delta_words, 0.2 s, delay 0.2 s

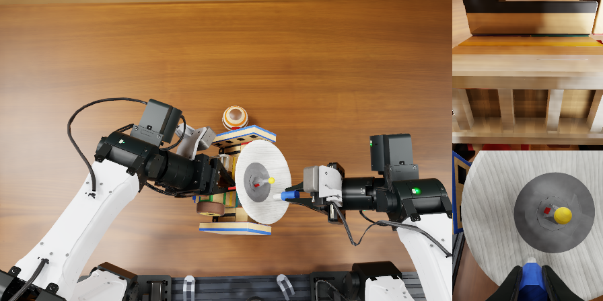R 122 702 140, -88 47 8, 7 -3 100, 17. L -15 732 162, 71 69 -11, 69 -72 -8, 63. Camera 903, 0 95 31, 100 0 0

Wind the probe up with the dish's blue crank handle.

R right 5 up 3 away 19 tipaway 1 close 15 L right 1 up 5 near 1 tipright 1 close 11
